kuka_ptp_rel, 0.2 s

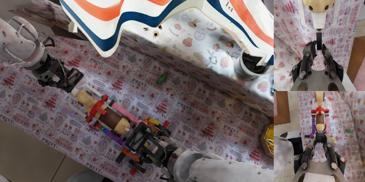R joints 33 -77 -55 -124 12 12 -10, 263 70 187, 10 72 -68, 99 -15 -1, 22. L joints -39 -49 96 -95 53 -20 26, 308 381 100, -5 -32 -95, -99 16 0, 16. Camera 202 52 1030, 20 11 -97, 46 -89 0

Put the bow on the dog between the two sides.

R: GRIP(0.0)
L: PTP_REL {A1 -0.05, A2 -0.24, A3 -0.32, A4 -0.72, A5 -0.53, A6 0.17, A7 -0.77}
L: GRIP(0.0)
